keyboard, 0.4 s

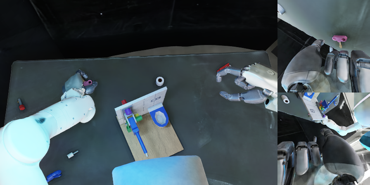R 248 696 265, -78 63 -1, 19 21 -96, 29, tips -43 -77 198, -39 -112 197, -20 -77 98, -1 -80 91, 17 -86 81. L -210 982 401, 34 86 39, -83 8 55, 34, tips -48 77 197, -46 118 197, -20 75 101, 1 78 94, 18 84 83. Camera 1037, 0 94 33, 100 0 0

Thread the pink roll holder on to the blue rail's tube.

R> z2 L> a20 f16 s1 i1 e5 j2 z3
